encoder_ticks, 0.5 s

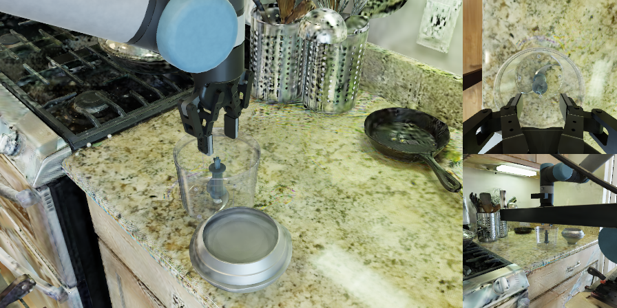R joints -191 -91 118 -117 -90 -111, 462 42 134, 0 -1 -100, 99 17 0, 48. Camera 86 -433 552, 52 61 -60, 76 -64 0
-130,1015,3385,718,1021,782,48

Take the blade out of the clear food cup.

-129,1064,3438,619,1022,781,48
